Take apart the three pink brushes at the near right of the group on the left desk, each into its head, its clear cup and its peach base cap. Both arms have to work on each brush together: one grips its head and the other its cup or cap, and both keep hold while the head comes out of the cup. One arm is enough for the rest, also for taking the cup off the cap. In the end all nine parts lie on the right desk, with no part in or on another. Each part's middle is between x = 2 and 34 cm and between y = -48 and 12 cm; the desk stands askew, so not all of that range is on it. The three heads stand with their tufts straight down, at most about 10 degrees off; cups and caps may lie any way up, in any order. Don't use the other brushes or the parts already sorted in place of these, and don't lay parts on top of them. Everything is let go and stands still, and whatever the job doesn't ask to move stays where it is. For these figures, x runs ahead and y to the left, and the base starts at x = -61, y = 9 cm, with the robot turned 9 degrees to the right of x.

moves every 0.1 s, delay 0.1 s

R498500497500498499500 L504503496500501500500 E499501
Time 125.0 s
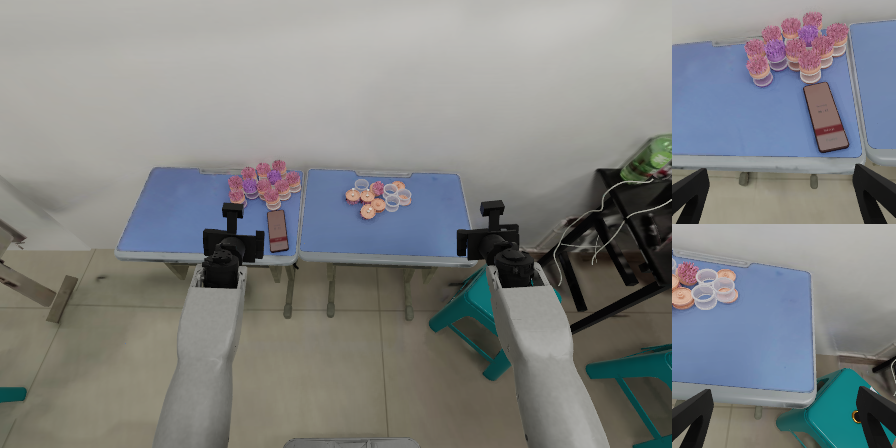C557 R588678363509558581599484501089e580652210 L437680361488560579599516503089e450653209 E500555

R495502493500496498500 L509506492501502499500
R491503487501492495482 L517512483502505499474
R486505481502490494482 L524519475501507498474
R488508480501491494491 L522520475500506498485
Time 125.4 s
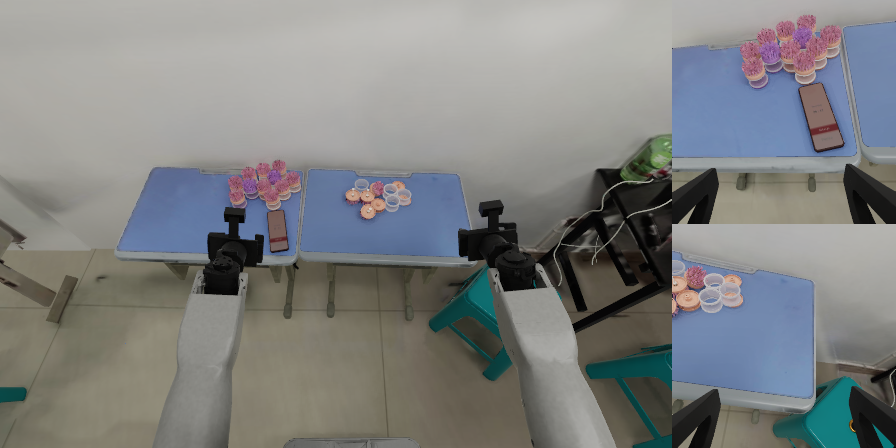C557 R586676362505555583598481507075e583652208 L440682358491558581599515499070e449653206 E500555

R490507481501491494500 L520518476501505498500
R488504481502489494500 L523516476502506498500
R487503480503489493500 L526517474502507498500
R492504484502493494500 L520515479501505498500
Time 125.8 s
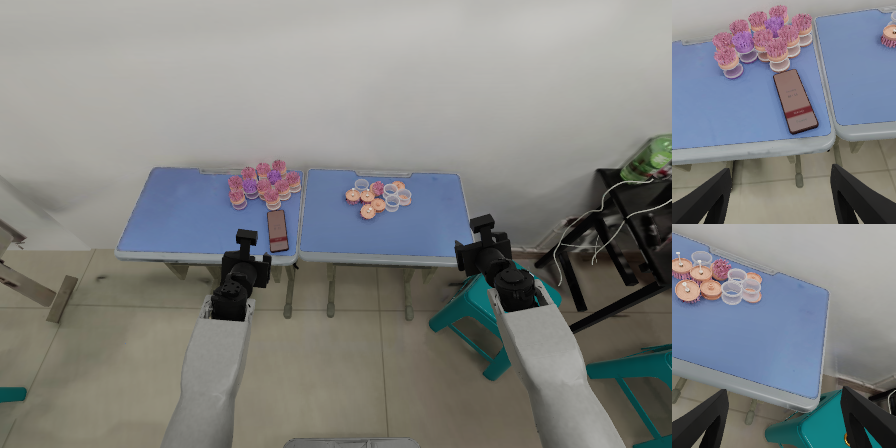C557 R581676355498551586594473518070e591650200 L447688349499557582599513492062e449652196 E500555

R490507483501492495500 L518516479500505498500
R486505482502490495500 L520515478501506498500
R485503479503489493500 L524517475502507498500
R492505484501493495500 L519514480501505498500
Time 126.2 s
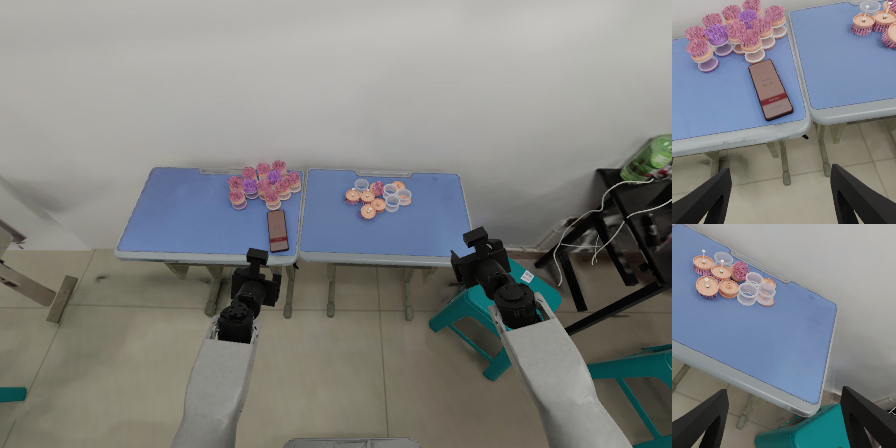C557 R577676349492548587590465528070e597648194 L454694341507555583598511484062e448651189 E500555

R490506483501492495500 L519516478500505498500
R487504482503490494500 L521517477501506497500
R484504479504489494500 L524518474501507497500
R492506483501493495500 L519516478500505498500
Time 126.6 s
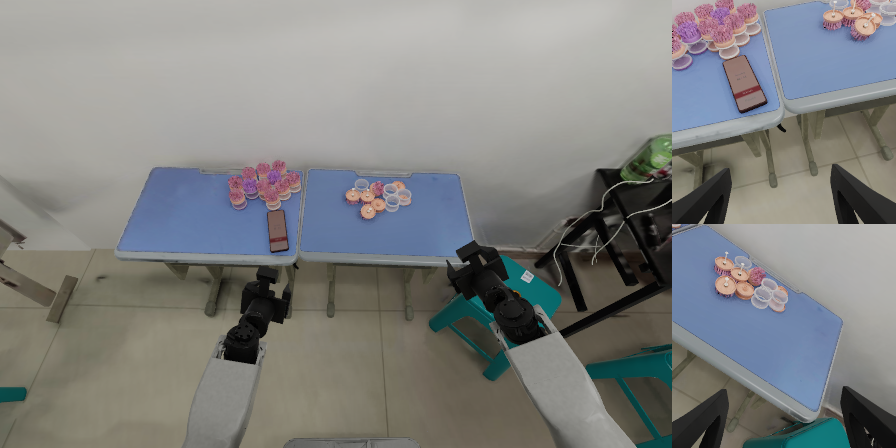C557 R572676344485544588583458536070e603645190 L461699334515553583597508477062e447649182 E500555

R490507483501493495500 L519518477500505498500
R487505482503491495500 L521516478501506498500
R485503479504489494500 L523519474501507498500
R491507483502493495500 L518515479500505498500
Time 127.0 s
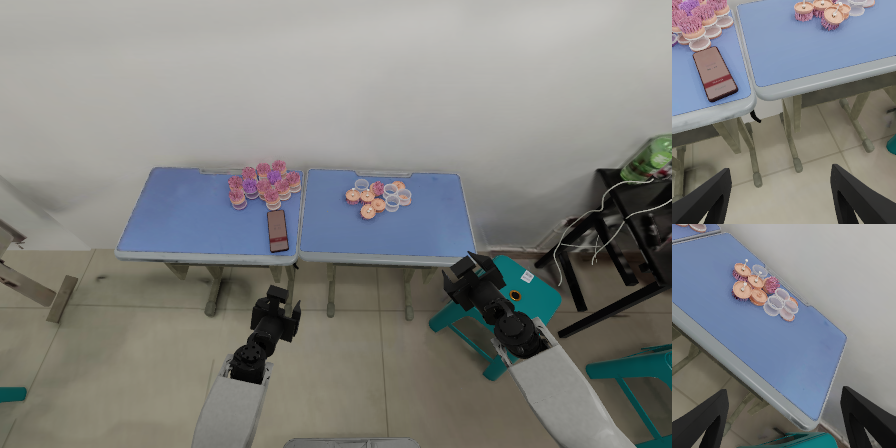C557 R568676338478541588576451542070e608642186 L469705326523552583595506470062e446647177 E500555

R491507482502492495500 L518517478499505498500
R487504481504491495500 L521516477501506497500
R484503477505489494500 L524518473501507497500
R492506484502493496500 L517514480500505498500
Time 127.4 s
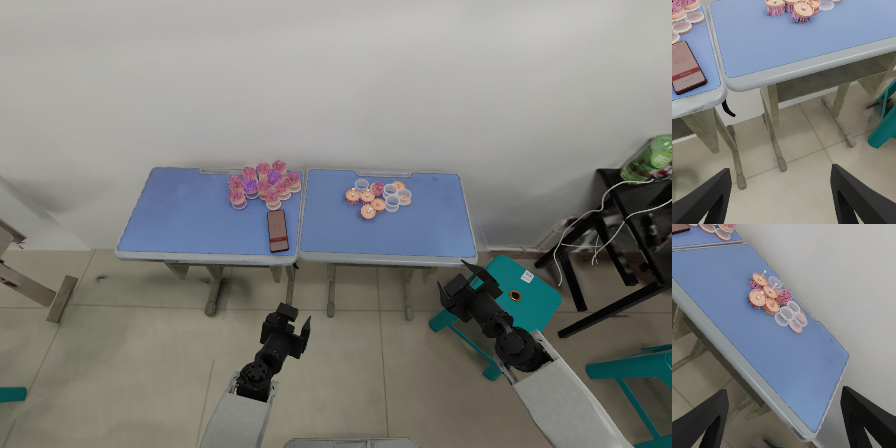C557 R564676332470538588568443547070e614639182 L476710318531549581593503463062e445646173 E500555

R489507481503492495500 L514514482499504499500
R485504479505490494500 L514510486501504499500
R485504478504490495500 L514508488501504499500
R490506480503492495500 L511505492
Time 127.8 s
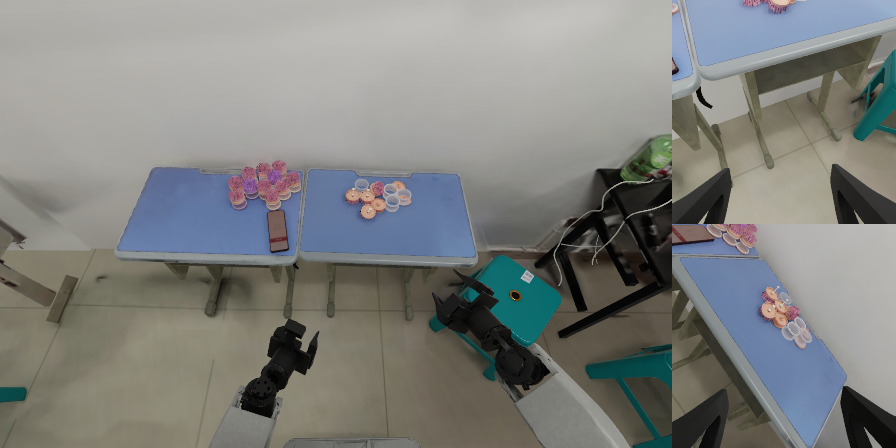C557 R559676325463534586558436551070e619635180 L481715311537549579590501457062e444645170 E500555

R491505483503493496500 L506503495
R490505485503493496500 L505502497
R492504487502495497500 L504501498
R494504490502496498500 L504501498
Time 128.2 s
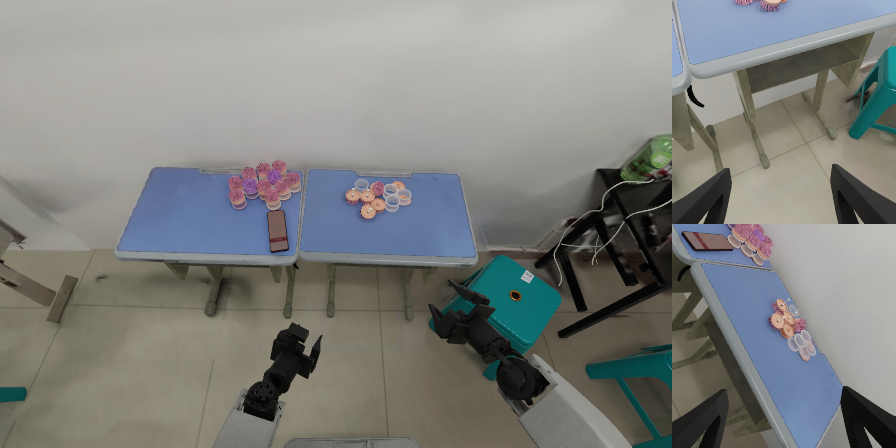C557 R556677320457532584550431552070e622632178 L482716310538549578590501456062e444645169 E500555

R495503492501497499500 L505501498
R495504492501497498500 L505501498
R495505491501497498500 L505501498
R494504490501496498500 L504500498
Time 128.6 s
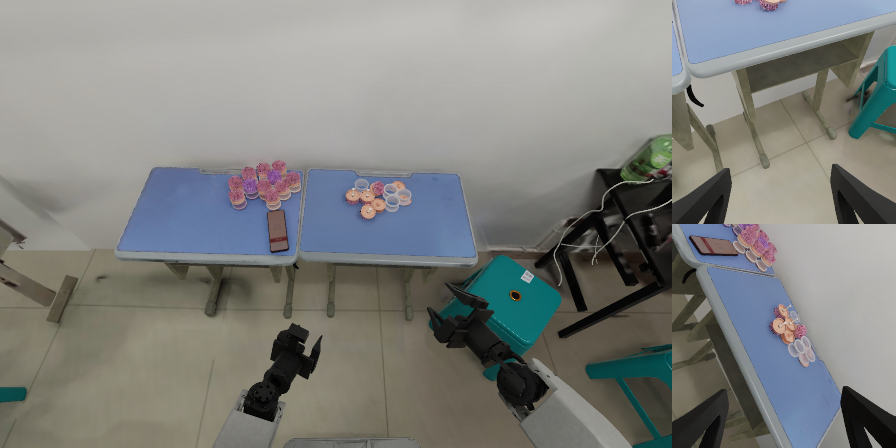C557 R554676318454531584547429552070e624631177 L482717309538549578590501456062e444645169 E500555

R494504491501497498500 L503500499
R496504494
R497504496
R498504496
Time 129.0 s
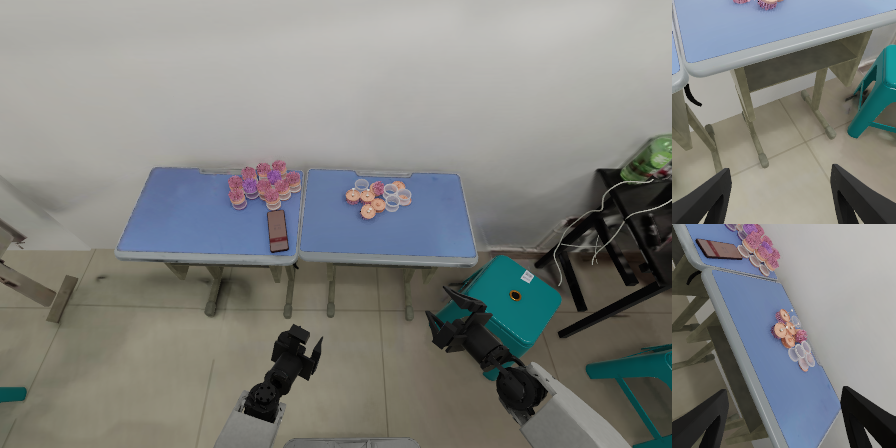C557 R553677316453530583545427552070e625631177 L483717309538549578590501456062e444645169 E500555

R498504496
R499503497
R499503498
R499503498
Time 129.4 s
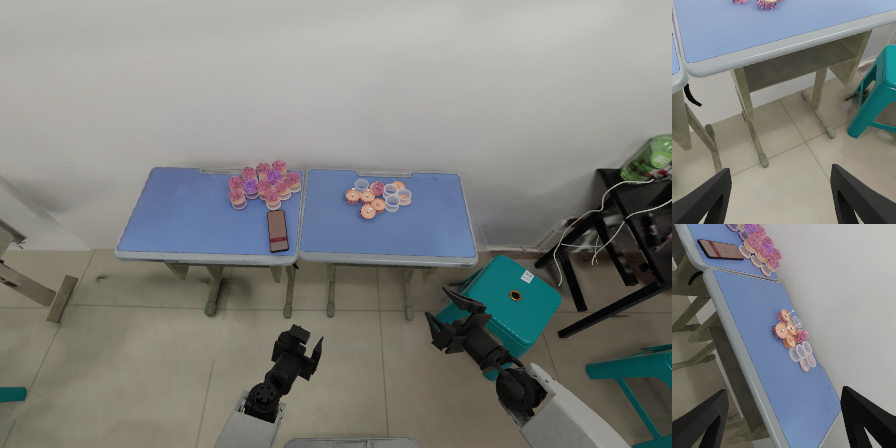C557 R553677316453530583544427552070e625630177 L483717309538549578590501456062e444645169 E500555

R499503498
R499502498
R499502499
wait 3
B505498504
B510497507
B514496509
B518495508
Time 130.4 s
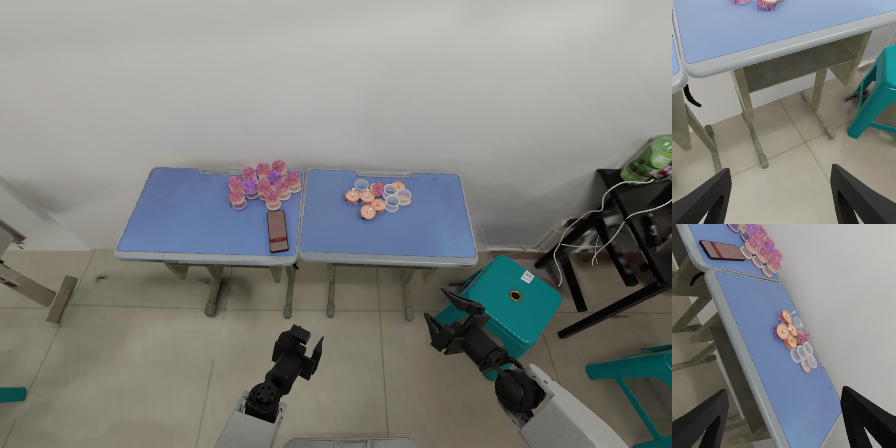C557 R552677316452530582544427552070e625630178 L483717309538549578590501456062e445645169 E500555

B520494510
B520494510
B520494510
B520494509
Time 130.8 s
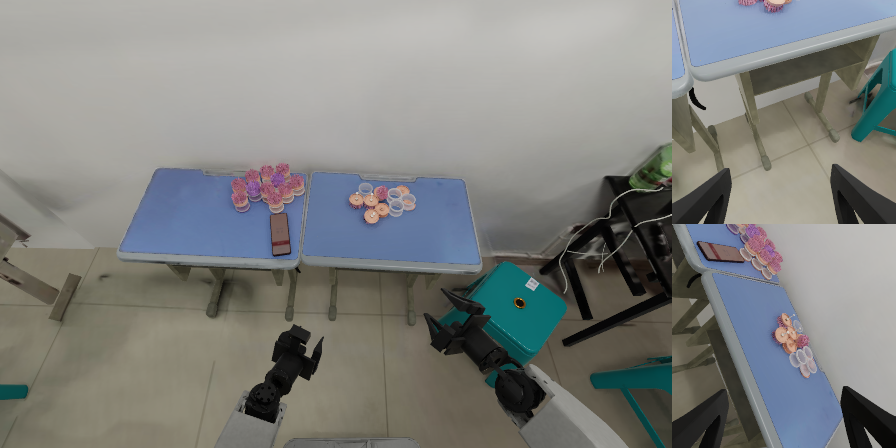C556 R556676316452530582544427553070e629629178 L487715309538549578590501456062e449643169 E500555

B520494509
B520494510
B520494510
B520494510
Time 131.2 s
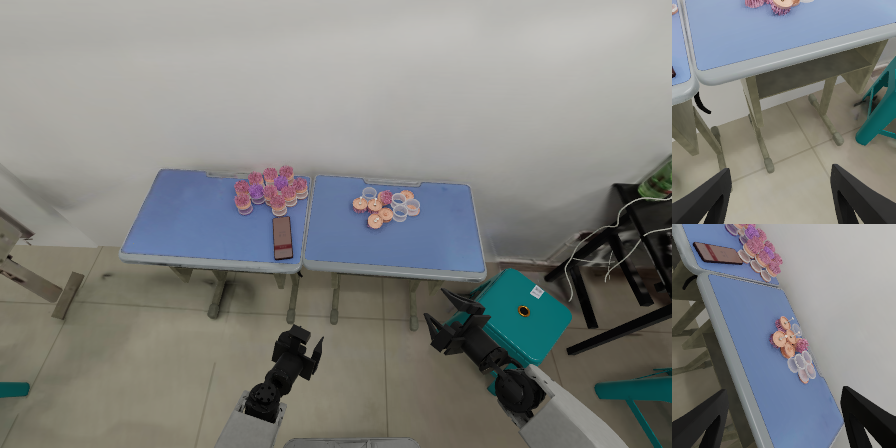C556 R553673319452530582544427553070e626626181 L484713312538549578590501456062e446641172 E500555

B520494510
B519494509
B519494510
B519494510
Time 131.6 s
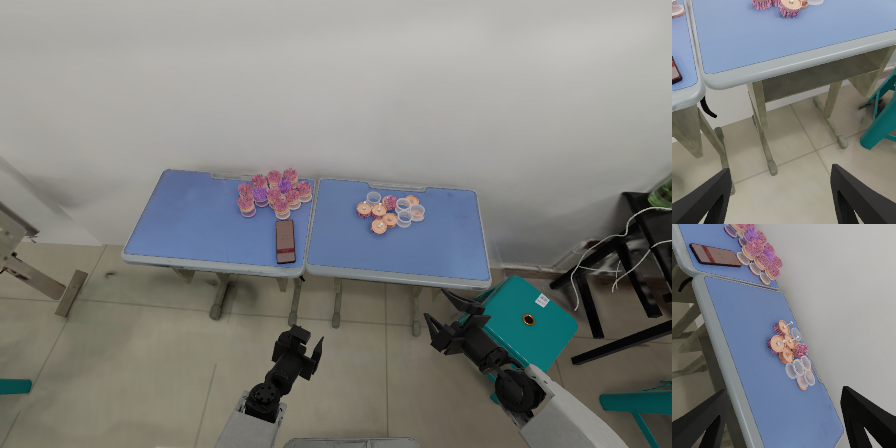C556 R553674316452530582544427552070e625627178 L483713309538549578590501456062e445641169 E500555

B520494510
B520494510
B520494509
B520494509
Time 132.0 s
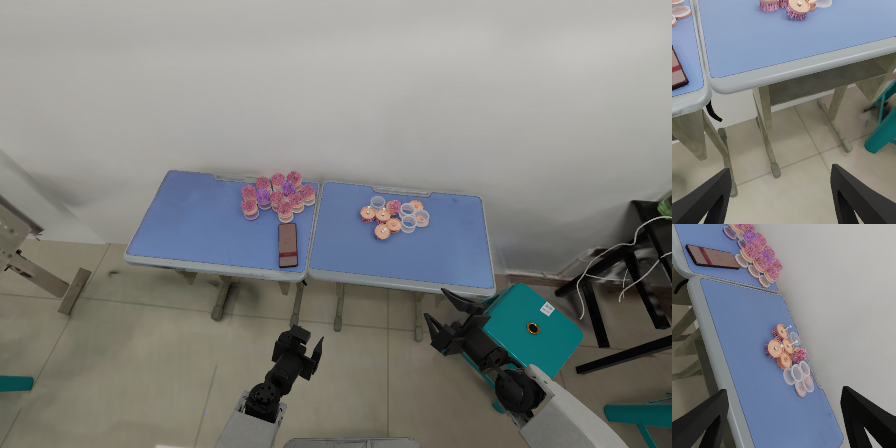C557 R552677316453530583544427552070e624630176 L483716310539549578589501455062e444644170 E500555

B520494510
B520494510
B520494510
B520494510
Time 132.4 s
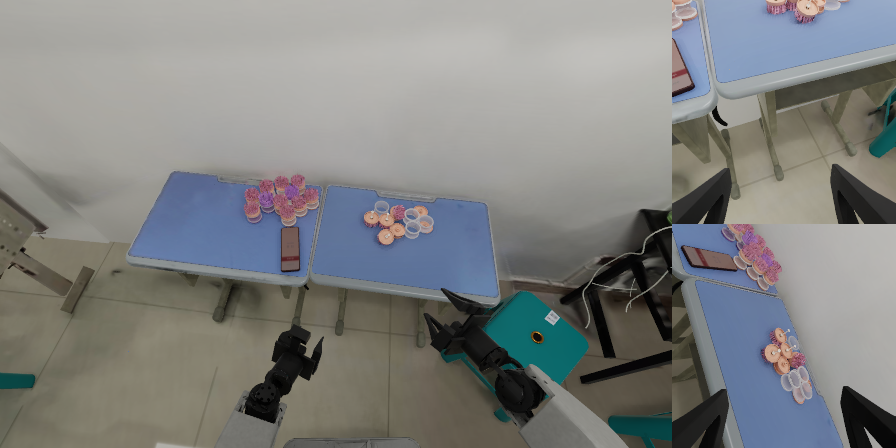C556 R555677317452530583544427552070e627630178 L485717310538549578589501455062e447644171 E500555

B520494510
B520494510
B519494509
B519494509
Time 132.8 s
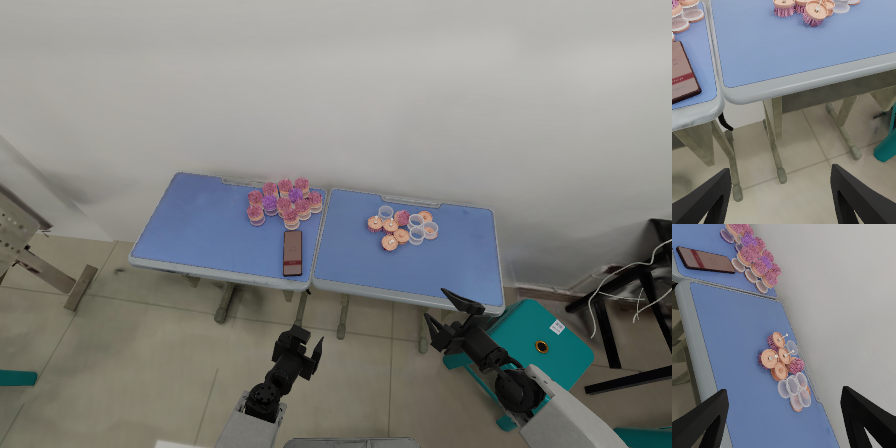C556 R555675315452530582544427552070e628629177 L486715309538549578590501456062e448643169 E500555

B519494510
B520494510
B520494510
B520494510
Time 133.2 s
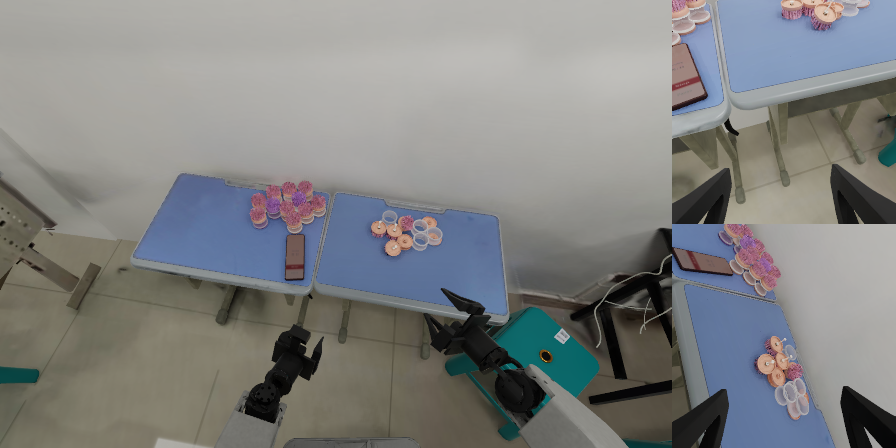C556 R552676316453530583544427552070e624629177 L483715310539549578589501455062e444643170 E500555

B520494510
B520494510
B520494509
B520494509
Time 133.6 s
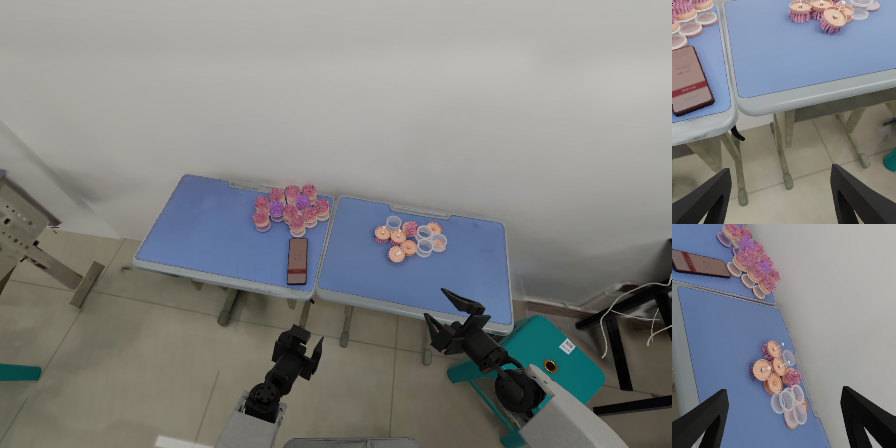C556 R552674319452530582544427552070e624627180 L483713313538549578590501456062e444641173 E500555

B520494509
B519494510
B519494510
B519494510
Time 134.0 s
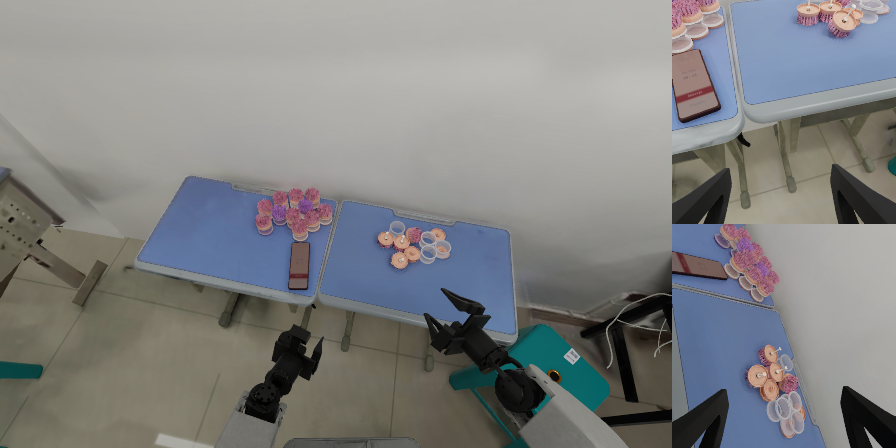C557 R557676316452530582544427552070e630629177 L488716309538549578590501456062e450643169 E500555

B520494510
B520494510
B520494510
B520494509
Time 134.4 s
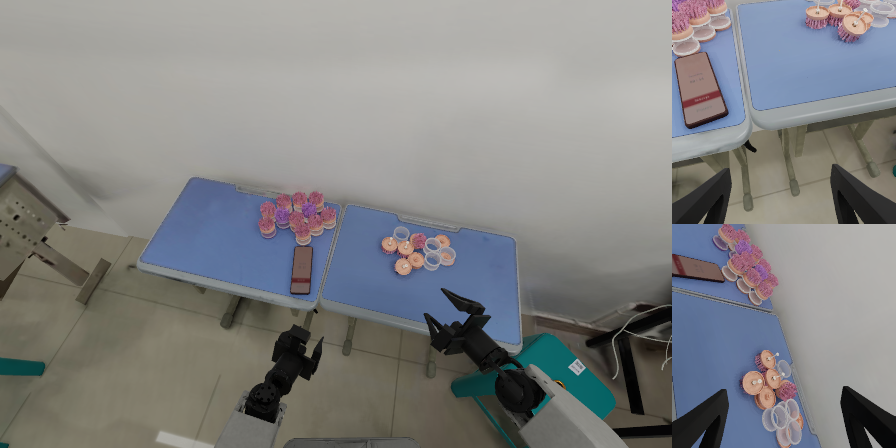C556 R553674317453530583545427552070e624627177 L484714311539549578589501455062e444642172 E500555

B519494509
B519494510
B519494510
B520494510
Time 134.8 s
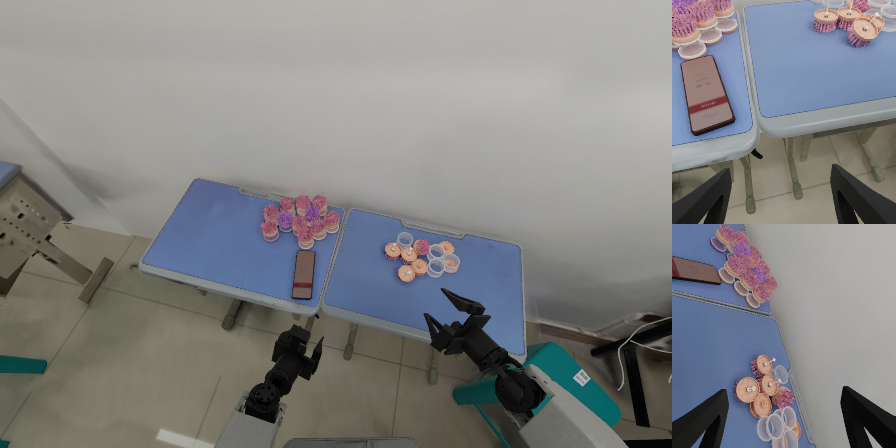C556 R554676317452530582544427552070e626629178 L484715310538549578590501456062e446643170 E500555

B520494510
B520494509
B520493510
B519493510
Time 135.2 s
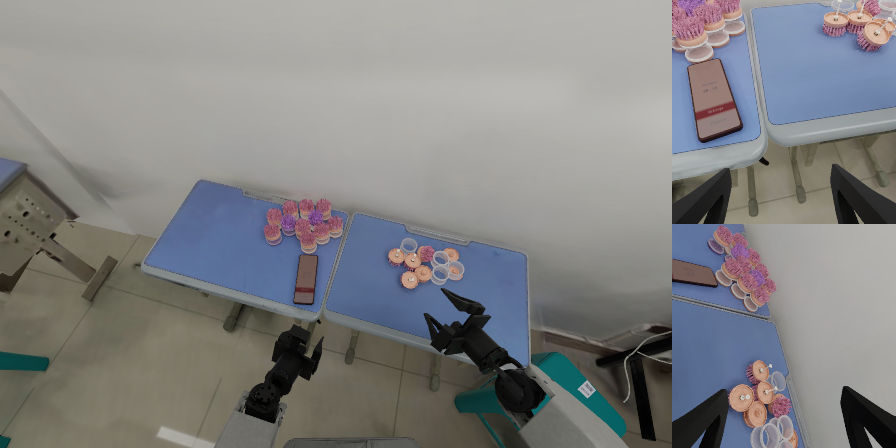C557 R555676316452530582544427552070e628629177 L486715309538549578590501456062e448643169 E500555

B519493510
B519494510
B520494510
B520494510
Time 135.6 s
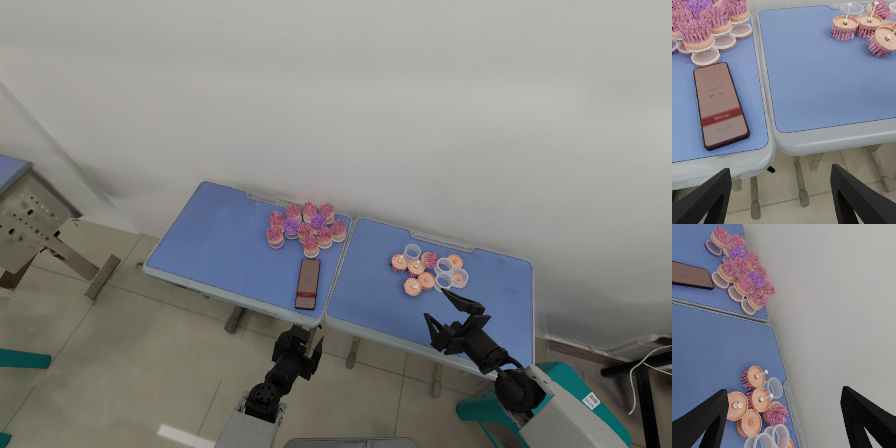C556 R556675318452530582544427552070e628628179 L487715311538549578590501456062e448643171 E500555

B520494509
B520494509
B520494510
B520494510
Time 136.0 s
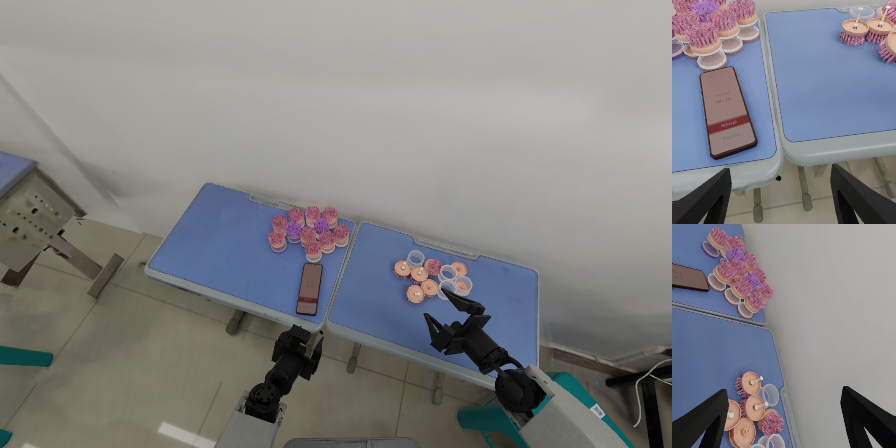C556 R550676316452530582544427553070e624629178 L481715309538549579590501456062e444643169 E500555

B520494510
B520494510
B519495509
B519495509
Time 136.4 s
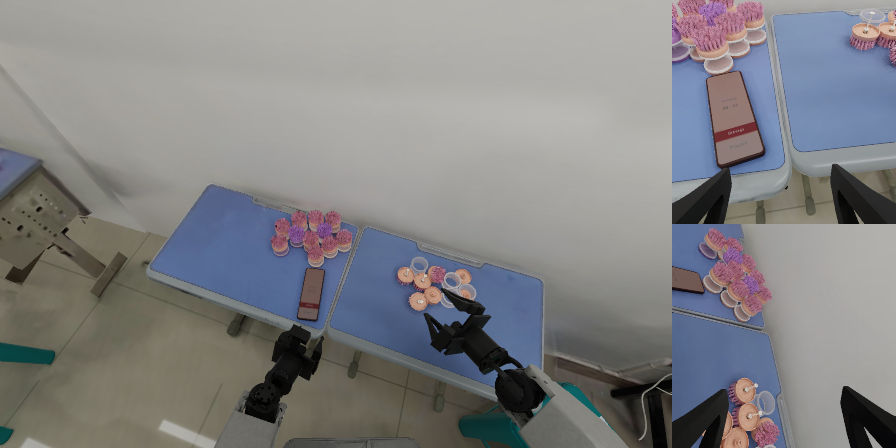C556 R555675318452530583544427552070e627628179 L486715311538549578590501455062e447642171 E500555

B519495510
B520495510
B520495510
B520495510
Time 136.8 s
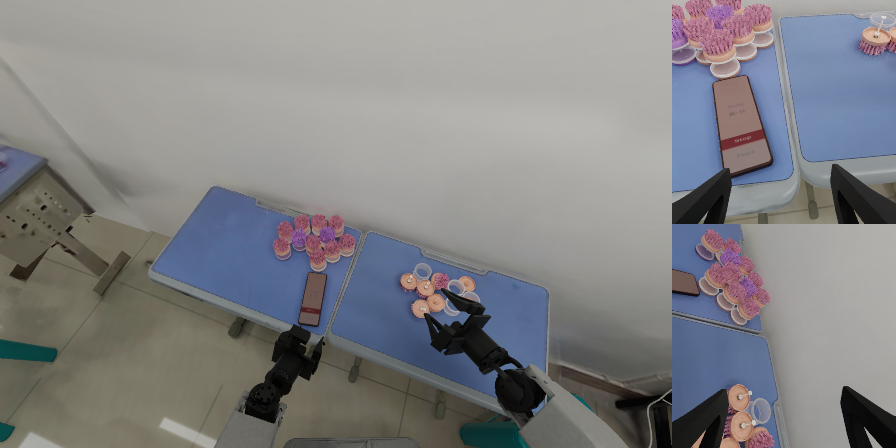C555 R551673320453530583544427552070e623626181 L482713314539549578589501455062e442640175 E500555

B520495510
B520495510
B520495510
B520495509
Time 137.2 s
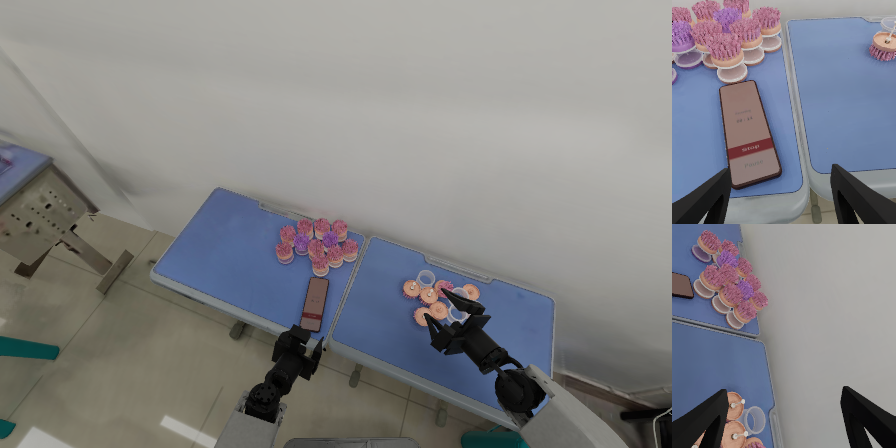C556 R554677315451530582543427553070e628630178 L485717308537549579590501457062e448644168 E500555

B520495509
B520495510
B520495510
B520495510
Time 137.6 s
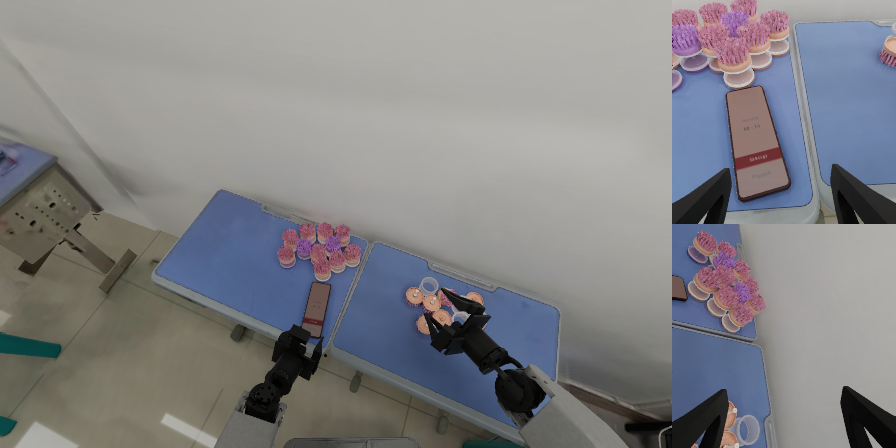C557 R552675316452530582544427552070e625628177 L483714309538549578590501456062e445642169 E500555

B520495510
B520495510
B520496510
B520496509
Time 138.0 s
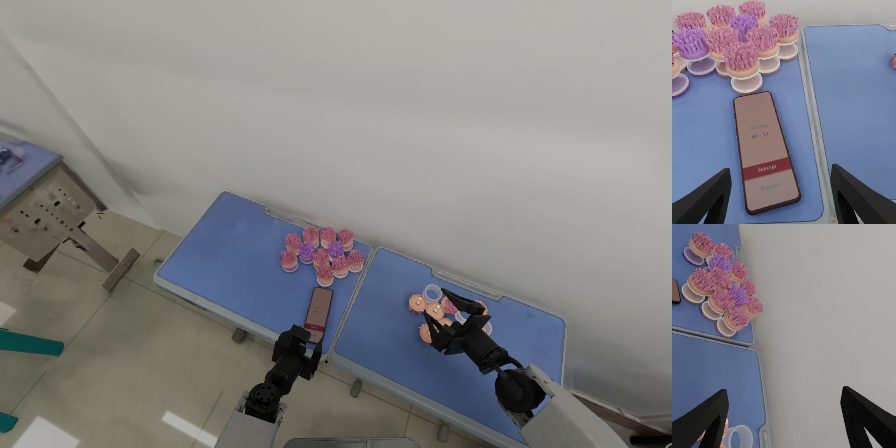C556 R556675316453530583544427552070e627628177 L486715310539549578589501455062e447643171 E500555

B520495509
B520495509
B520495510
B520495510
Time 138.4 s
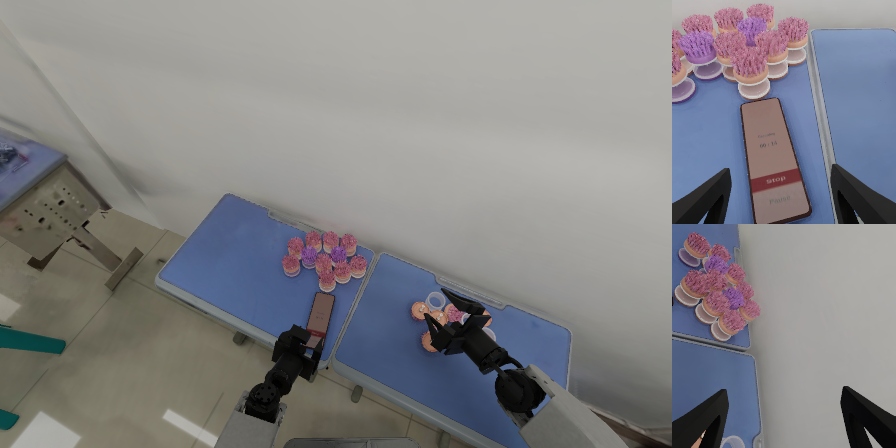C556 R553674318453530583545427552070e624628179 L483714312539549578589501455062e444642173 E500555

B520495510
B520495510
B520495510
B520495509
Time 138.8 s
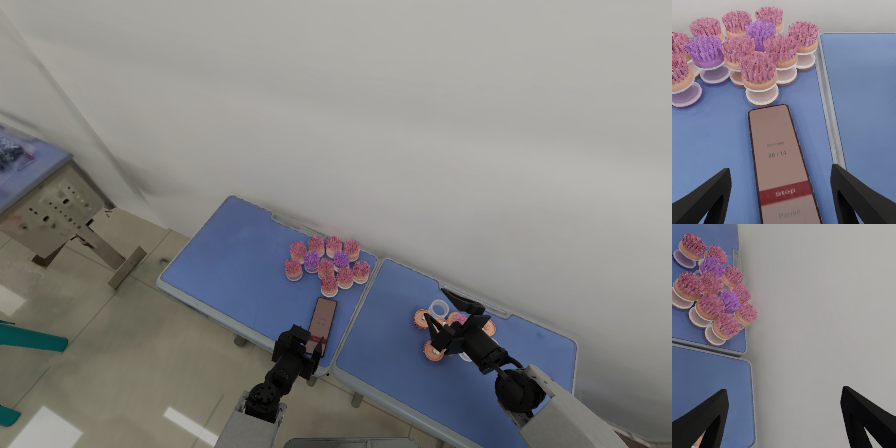C557 R556679321451530582543427553070e630632183 L487718313537549579590501457062e451646173 E500555

B520495509
B520495510
B520495510
B520495510
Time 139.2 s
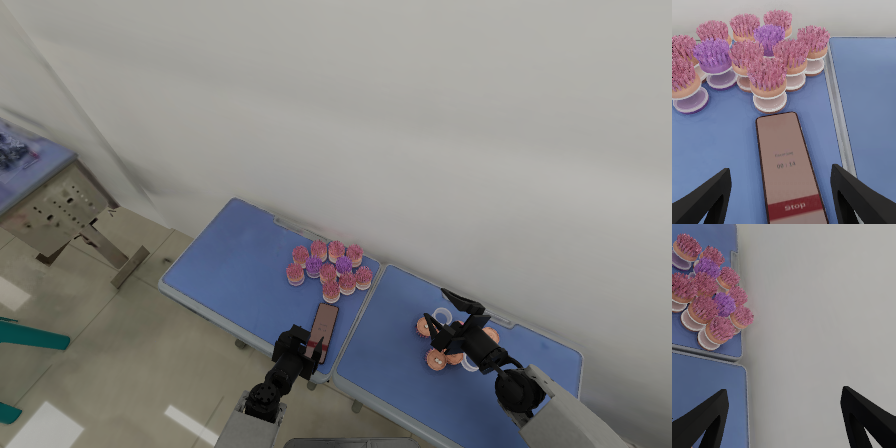C556 R551675317452530582544427552070e624628178 L482715310538549578590501456062e443642171 E500555

B520495510
B520495510
B520495509
B515496506
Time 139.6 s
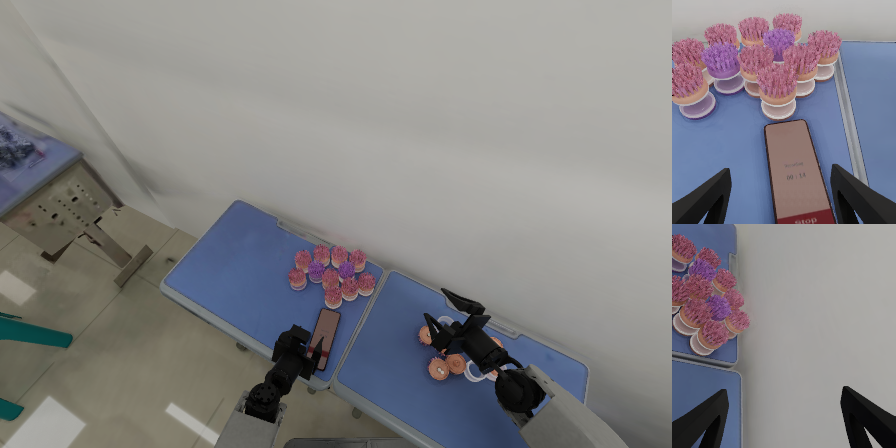C556 R555674318452530583544427552070e627627179 L486713311538549578589501455062e447641172 E500555

B510498504
B506499501
hold
hold
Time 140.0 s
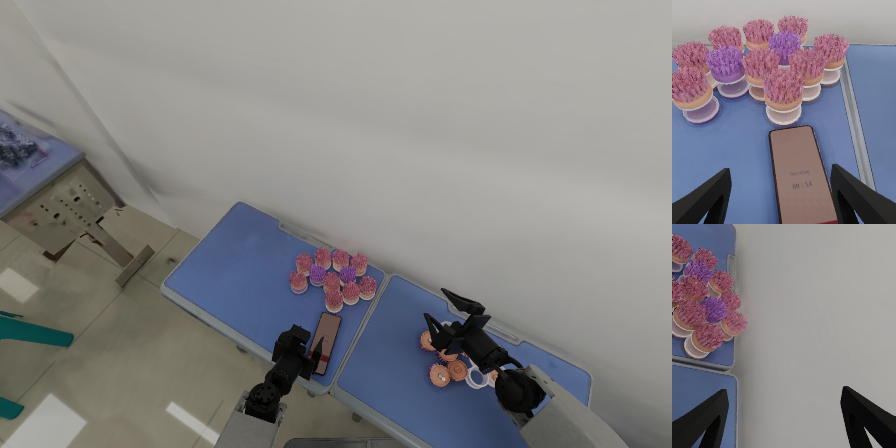C556 R555673320453530583544427552070e626626181 L485712314539549578589501455062e446640174 E500555

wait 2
L500507500
L501513501
L502525502499501499500
L504527506
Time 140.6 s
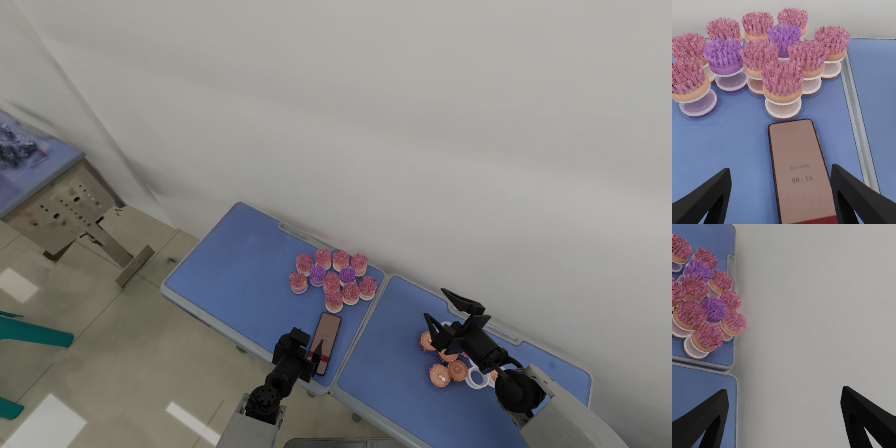C556 R555673320453530583544427552070e626626181 L485716313539549578589501455062e447640175 E500555

L502521507
L503515509
L505512509
L506512509
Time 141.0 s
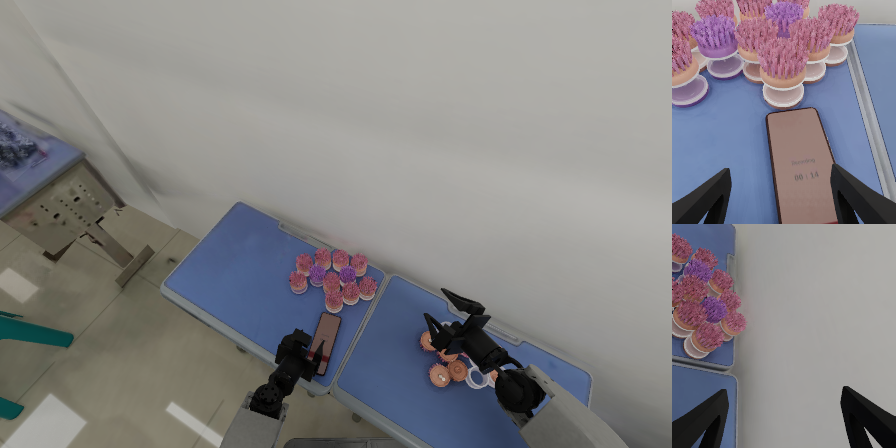C556 R555673320453530583544427552070e626626181 L486724315539550577589500455062e448642180 E500555

L505508507
L504506507
L503505507
L504503508
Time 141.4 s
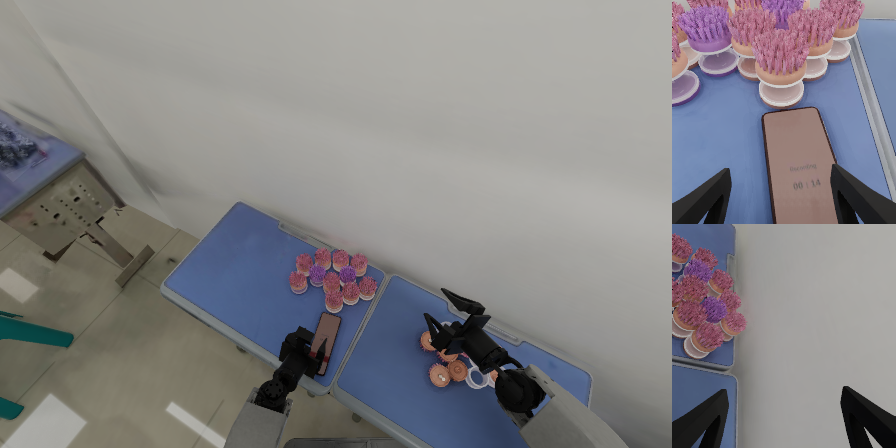C556 R555673320453530583544427552070e626626181 L487728318540550577589500455062e450644184 E500555

L505502508
L504502507
L504503506
L502502504
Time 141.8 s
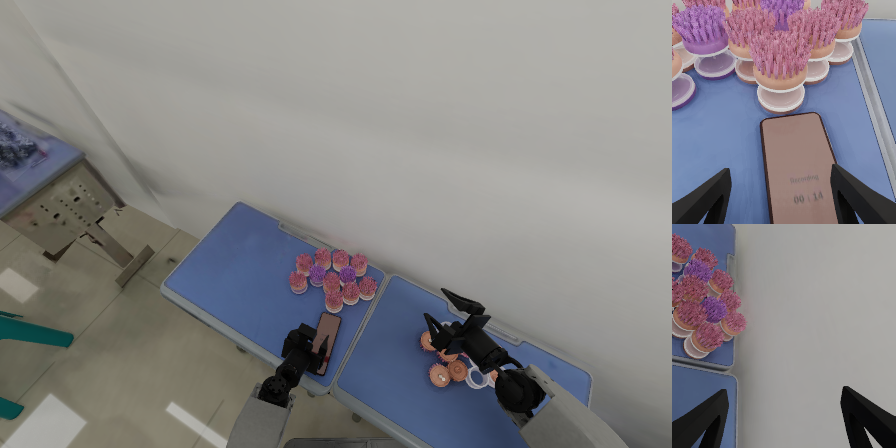C556 R555673320453530583544427552070e626626181 L488729320540549577589500455062e451644187 E500555

L501500503
hold
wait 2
R500500499501498499500 L502501504
R500501499502497497500 L503502507
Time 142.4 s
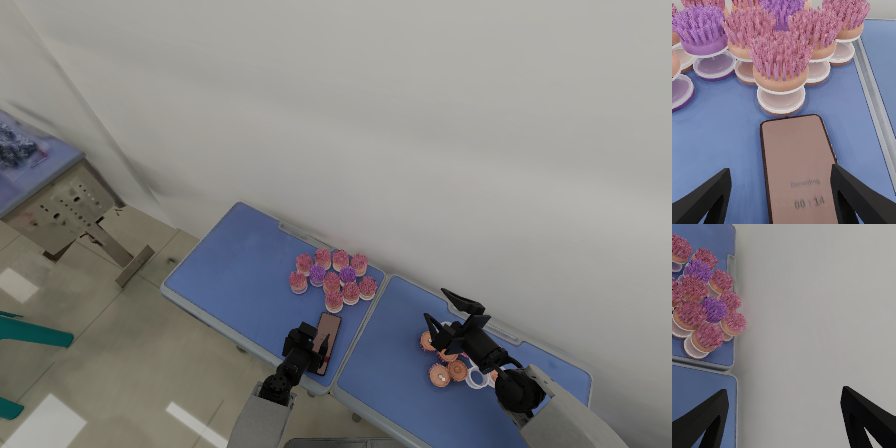C556 R554673320452530583544427552070e627625181 L489729321540549577589500455062e452645188 E500555

R501502498505494494500 L507505514
R500504497507492491500 L511506520
R499506495509490489500 L514506526
R500504498511489488500 L515505529
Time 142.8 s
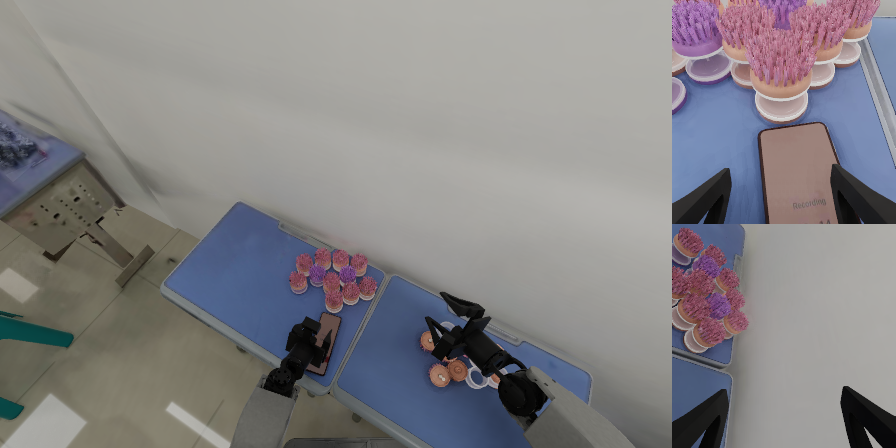C556 R555674319448529581532419550070e630624183 L491732325540550577589500454062e454646193 E500555

R500503499507493493500 L509503519
R500503499506493493500 L508503516
R499503497508492492500 L508504515
R499503497507493493500 L507507511
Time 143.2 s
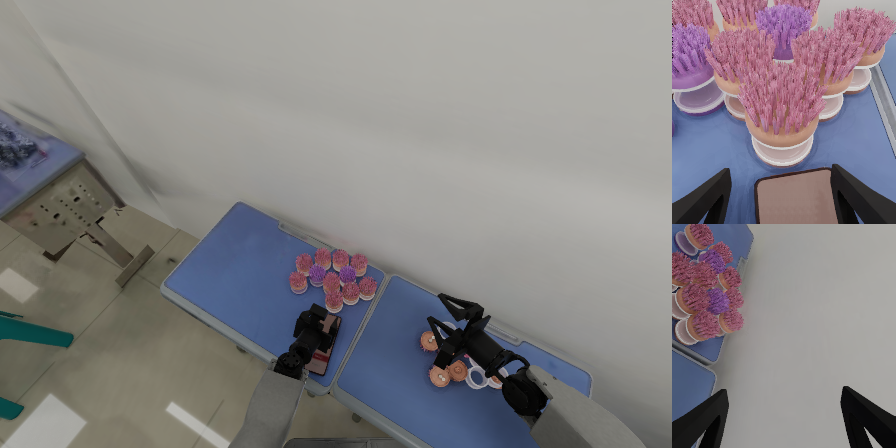C556 R554675318443526578517411542070e634622186 L495733334540549578589500455062e457648201 E500555

R502503499507494494500 L507503512
R499503498507494494500 L506501513
R498504497506494494500 L505503511
R499503498505495495500 L504503508
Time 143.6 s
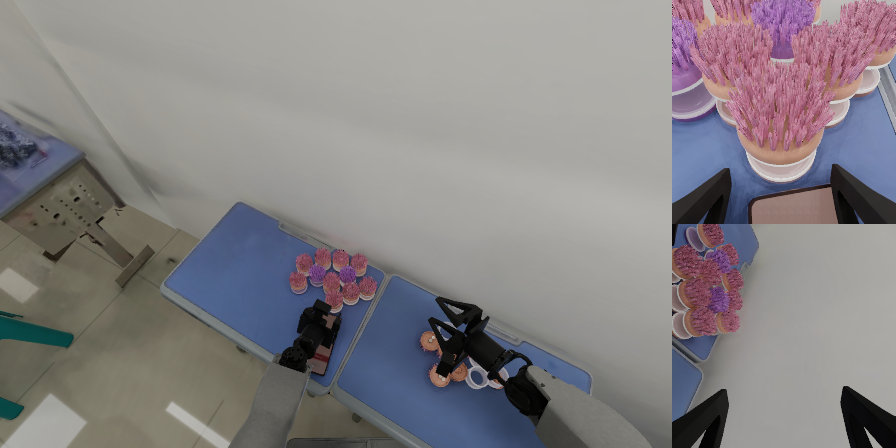C556 R555676317438523575506406534070e636621188 L497735337540549577589500455062e459648206 E500555

R499502499505495495500 L504502507
R499502499506495494500 L504502506
R499503498507494494500 L505502507
R499503498506495495500 L504501506
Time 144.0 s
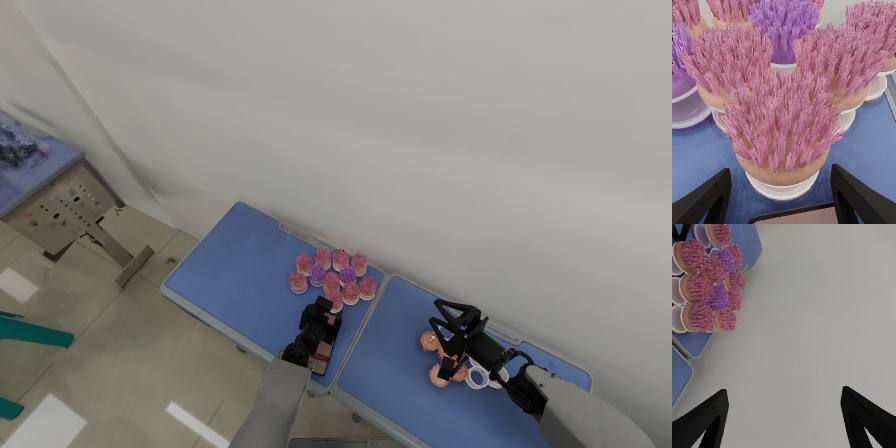C556 R554676317435522573496403526070e638620190 L498736340540549577589500455062e460648209 E500555

R500503498505496496500 L503501504
R500501499503498498500 L502500502
hold
hold
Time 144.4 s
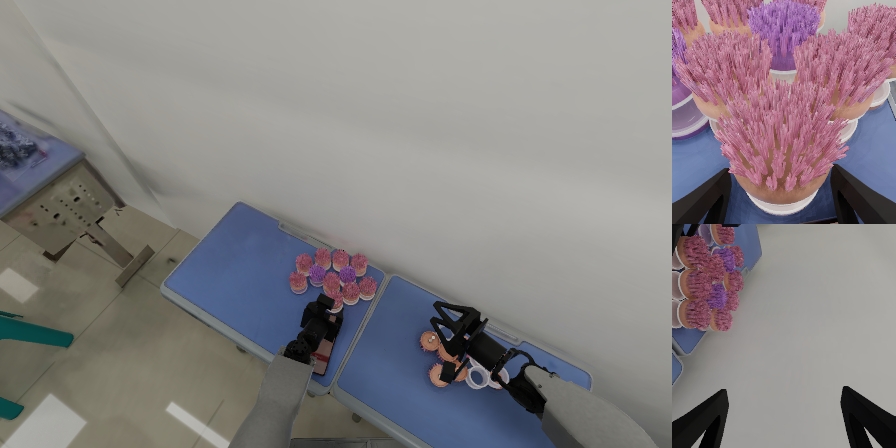C556 R555677316433520572491402519070e639619192 L499736341540549578589500455062e461648210 E500555

hold
R499501499
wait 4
R499501499501499499500 L500501501
R499501499503497498500 L500502502
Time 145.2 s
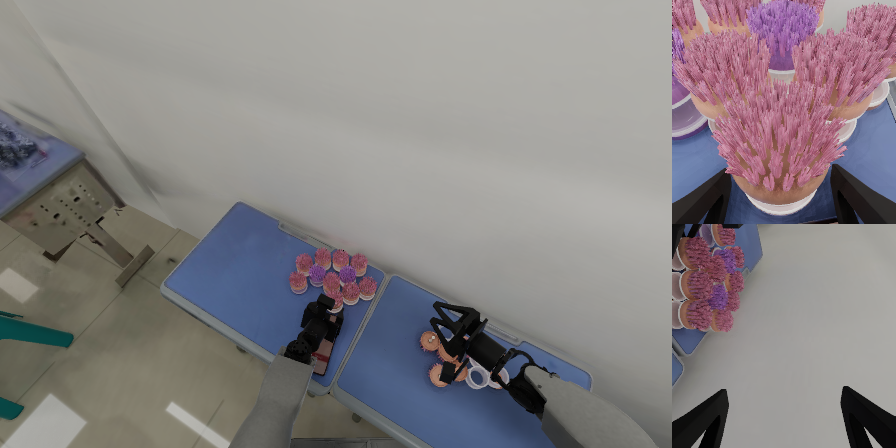C556 R554677316433521571491402519070e639619192 L499736341540549577589500455062e461648211 E500555

R500502499507495495500 L501502502
R501503499509493493500 L502501503
R501503499512492492500 L502501503
R501502500514491491500 L501501502
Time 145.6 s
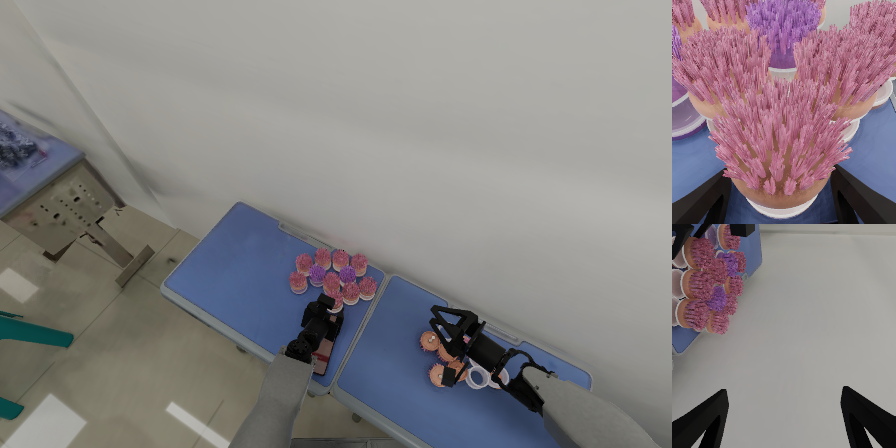C556 R554678315429518568482402508070e640619194 L499737342540549577589500455062e461648212 E500555

R500502502515492491500 L500500501500500500478
R500501504516493491500 L500500500500500500478
R500500504515493492500 L500500500500500500488
R499499504514493493500 L500500500500500500494
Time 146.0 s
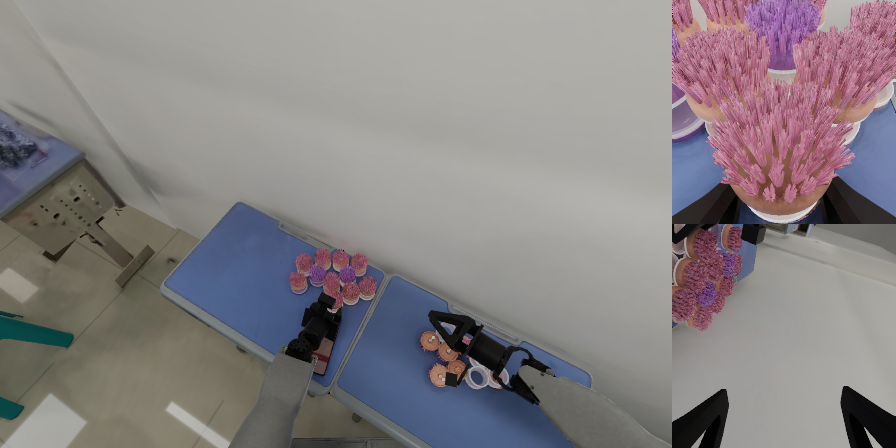C556 R553679314423513562471406484070e642618198 L500737342540549577589500455046e461648212 E500555

R500499504511496495500 L500500500500500500494
R501499504508497497500 L500500500500500500494
R500500501504499499500 L500500500500500500504
hold
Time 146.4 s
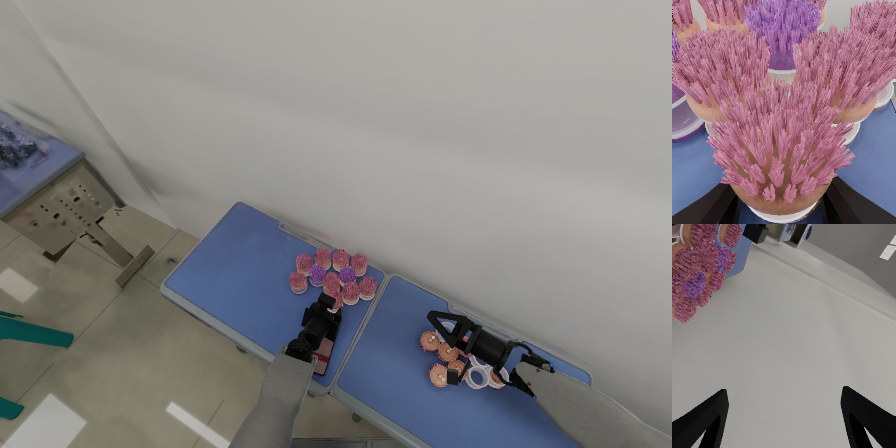C556 R553678315419510558467410470070e642619201 L500737342540549577589500455046e461648212 E500555

hold
hold
hold
R500500501502499499500 L500499500
R499500501504498498500 L500498500
